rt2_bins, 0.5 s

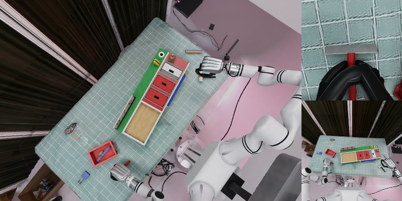R 332 -363 166, 6 60 -80, 91 30 29, 0, tips -17 96 109, -40 97 142, -31 77 82, -45 76 74, -65 69 67. L 345 364 11, 3 19 -98, 99 -15 0, 12, tips 17 98 112, 45 108 140, 39 79 96, 49 70 65, 58 73 48. Camera 351 26 1123, 10 -11 -99, -77 -63 -1

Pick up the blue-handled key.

0 128 128 128 128 128 128 255 128 128 128 128 128 128 128 128 128 128 128 128 128 128 128 128 127 127 127 128 127 156 130 126 132 129 137 131 128 128 128 128 128 128 128 128 128
